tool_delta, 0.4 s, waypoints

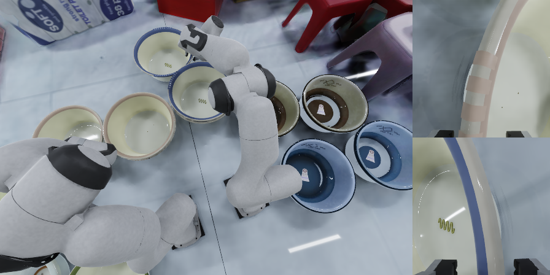R -94 810 736, -52 85 9, 84 52 -16, 40. L -584 809 120, -37 86 36, -62 -51 59, 38. Camera 926, 0 96 28, 100 0 0

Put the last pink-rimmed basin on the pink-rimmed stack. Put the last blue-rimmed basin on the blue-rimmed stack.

R502498513500500500460 L500501512500500500462
